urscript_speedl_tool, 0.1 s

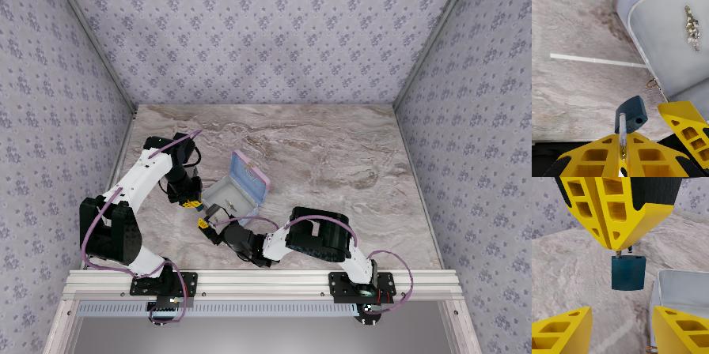R -187 858 355, -74 18 65, 65 -2 76, 40. L -222 817 381, 18 97 -17, 97 -15 20, 4. Camera 945, 0 86 50, 100 0 0

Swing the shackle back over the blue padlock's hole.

speedl(in_tool([0.004, -0.013, 0.012, 0.02, -0.02, 0.01]), a=5) # right
rq_move(145) # right
speedl(in_tool([0.000, 0.000, 0.000, 0.00, 0.00, 0.00]), a=5) # left
rq_move(255) # left
